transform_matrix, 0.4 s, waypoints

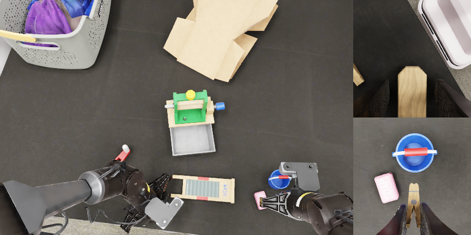R 199 -264 96, 20 1 -98, 6 -100 1, 11. L 145 48 22, -17 -26 -95, -85 53 0, 45. Camera 85 -12 854, 36 4 -93, 12 -99 0
right matrix: 0.979 0.061 0.195 0.199 0.060 -0.998 0.007 -0.264 0.195 0.005 -0.981 0.096; gripper: 0.011
left matrix: -0.501 -0.849 -0.168 0.145 -0.807 0.528 -0.263 0.048 0.312 0.004 -0.950 0.022; gripper: 0.045

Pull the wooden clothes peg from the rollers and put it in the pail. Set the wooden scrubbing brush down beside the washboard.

right matrix: 0.976 0.088 0.200 0.209 0.086 -0.996 0.019 -0.265 0.200 -0.001 -0.980 0.090; gripper: 0.000
left matrix: -0.506 -0.844 -0.175 0.147 -0.802 0.536 -0.265 0.049 0.317 0.006 -0.948 0.036; gripper: 0.046
